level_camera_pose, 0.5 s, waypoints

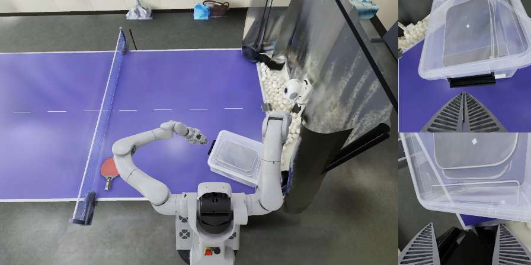R 467 1315 464, 0 87 -50, 44 44 78, 118. L 31 1327 632, 54 83 10, -36 34 -87, 0. Camera 1517, -1 88 47, 100 2 0
R617829366500587450544544578118 L508832408554583510464534413000

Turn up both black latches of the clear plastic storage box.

R617830366501587450544544578120 L508832407555583510463535414000
